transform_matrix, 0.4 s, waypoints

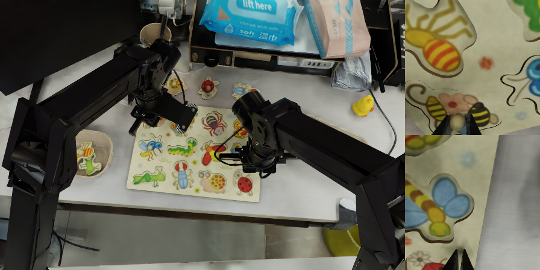R 284 -129 19, -1 0 -100, 3 -100 0, 0. L 411 110 21, 8 1 -100, -89 45 -7, 15. Camera -3 -2 850, 40 -1 -91, 3 -100 2
right matrix: 0.999 0.035 -0.005 0.284 0.035 -0.999 -0.003 -0.129 -0.005 0.003 -1.000 0.019; gripper: 0.000
left matrix: -0.447 -0.891 0.082 0.411 -0.893 0.449 0.014 0.110 -0.049 -0.067 -0.997 0.021; gripper: 0.015

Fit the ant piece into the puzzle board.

right matrix: 0.999 0.035 -0.034 0.277 0.034 -0.999 -0.014 -0.133 -0.034 0.013 -0.999 0.008
left matrix: -0.447 -0.891 0.079 0.411 -0.893 0.450 0.015 0.111 -0.049 -0.064 -0.997 0.038; gripper: 0.028
